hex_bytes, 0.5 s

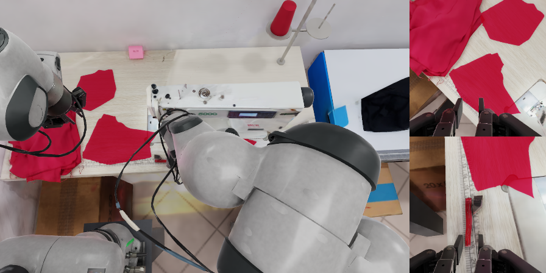R -80 904 199, -51 86 4, 7 -1 100, 25. L -351 668 271, -8 99 6, 66 1 75, 26. Camera 926, 3 95 31, 100 -4 0

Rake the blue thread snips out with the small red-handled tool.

8047FE801800800800B43800800800800800800B42
